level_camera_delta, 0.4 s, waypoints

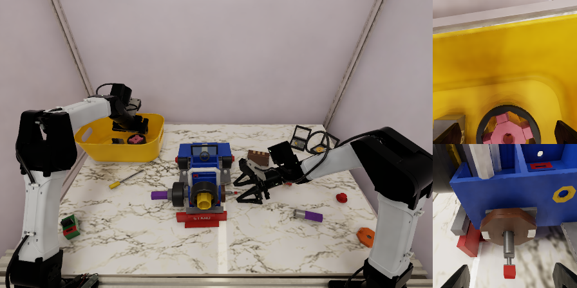R 80 582 442, -91 40 -12, -5 17 98, 74. L -340 550 738, 3 83 56, 99 5 -12, 90. Camera 647, 1 65 76, 100 -1 0

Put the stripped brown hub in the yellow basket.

R501491499515503506501 L501491498495500500501
